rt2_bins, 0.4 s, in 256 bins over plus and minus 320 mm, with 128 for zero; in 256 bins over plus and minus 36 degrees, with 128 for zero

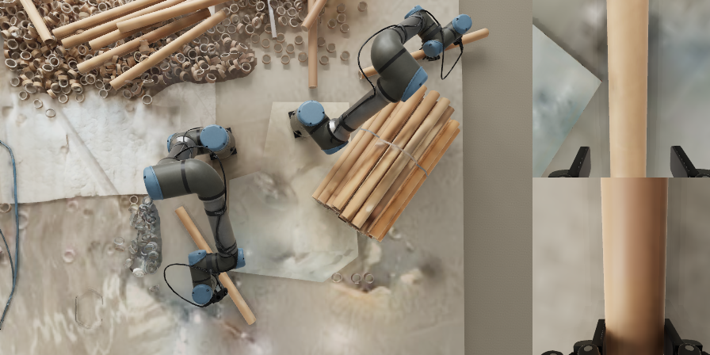R 186 -894 16, 0 0 -100, -100 -7 0, 46. L -594 392 91, 0 0 -100, -32 95 0, 68. Camera -248 62 1624, 2 -1 -100, -25 -97 1

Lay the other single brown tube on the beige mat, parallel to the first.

0 128 128 134 128 127 128 239 128 128 128 128 128 128 56
